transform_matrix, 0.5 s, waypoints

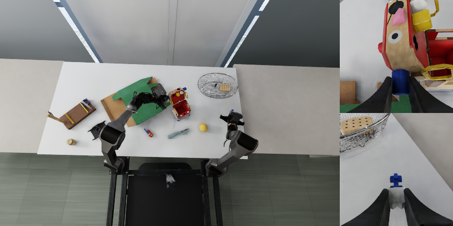R 371 -467 52, 82 -27 -51, -31 -95 2, 17. L 428 14 161, 37 -62 -69, -86 -50 -1, 20. Camera 0 0 1108, 32 -2 -95, 3 -100 3
right matrix: 0.491 -0.306 0.816 0.371 -0.140 -0.952 -0.273 -0.467 0.860 0.020 -0.510 0.052; gripper: 0.017
left matrix: 0.341 -0.865 0.368 0.428 -0.598 -0.502 -0.625 0.014 0.725 -0.007 -0.689 0.161; gripper: 0.020

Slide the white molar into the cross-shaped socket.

right matrix: 0.641 0.102 0.761 0.375 0.117 -0.993 0.034 -0.275 0.758 0.067 -0.648 0.139; gripper: 0.003
left matrix: 0.340 -0.861 0.377 0.428 -0.594 -0.508 -0.624 0.014 0.729 -0.012 -0.684 0.163; gripper: 0.000
